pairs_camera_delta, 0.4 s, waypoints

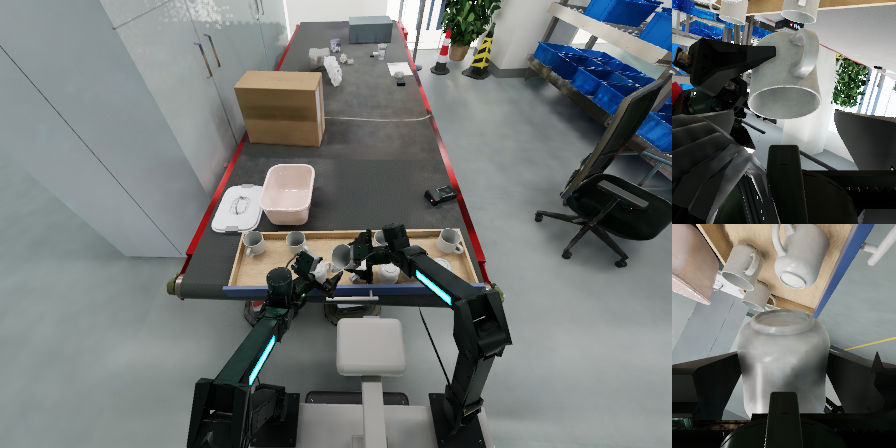R 42 112 872, -83 14 53, -3 95 -30, 73. L -20 133 811, 70 -40 59, -71 -38 59, 87. Camera 959, -3 -64 -77

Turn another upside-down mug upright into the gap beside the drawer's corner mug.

R: position x=-3 y=+0 z=-6 rotation rx=-1.0 ry=-1.5 rz=-0.1 grip=-42 | L: position x=+1 y=+6 z=+4 rotation rx=-1.3 ry=+0.1 rz=+0.4 grip=+1
